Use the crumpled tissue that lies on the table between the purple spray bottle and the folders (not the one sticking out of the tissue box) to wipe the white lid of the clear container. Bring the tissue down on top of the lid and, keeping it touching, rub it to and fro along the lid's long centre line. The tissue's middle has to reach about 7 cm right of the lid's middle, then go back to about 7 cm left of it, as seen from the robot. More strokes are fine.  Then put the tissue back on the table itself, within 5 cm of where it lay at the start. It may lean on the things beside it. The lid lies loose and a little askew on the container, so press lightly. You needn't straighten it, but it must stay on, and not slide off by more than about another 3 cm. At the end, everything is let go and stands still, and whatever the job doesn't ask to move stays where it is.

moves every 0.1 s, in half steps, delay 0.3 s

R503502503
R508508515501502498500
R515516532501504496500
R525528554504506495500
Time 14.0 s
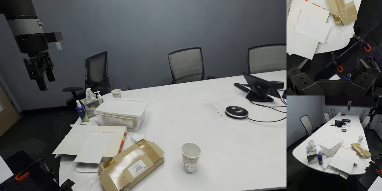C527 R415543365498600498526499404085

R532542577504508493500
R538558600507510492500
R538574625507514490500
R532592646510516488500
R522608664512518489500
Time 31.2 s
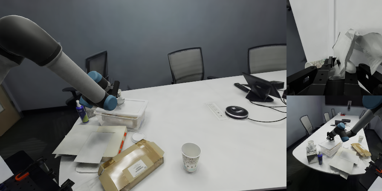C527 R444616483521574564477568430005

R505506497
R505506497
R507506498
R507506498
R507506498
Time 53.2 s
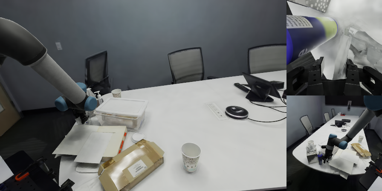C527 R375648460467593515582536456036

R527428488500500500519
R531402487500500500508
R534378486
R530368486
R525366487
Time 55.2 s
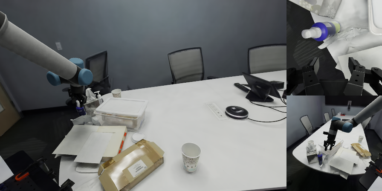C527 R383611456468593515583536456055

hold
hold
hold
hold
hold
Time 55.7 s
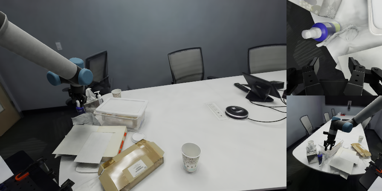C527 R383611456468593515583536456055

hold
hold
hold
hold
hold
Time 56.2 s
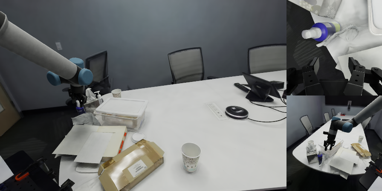C527 R383611456468593515583536456055

hold
hold
hold
hold
hold
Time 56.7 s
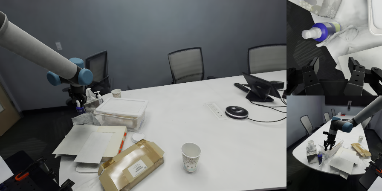C527 R383611456468593515583536456055

done
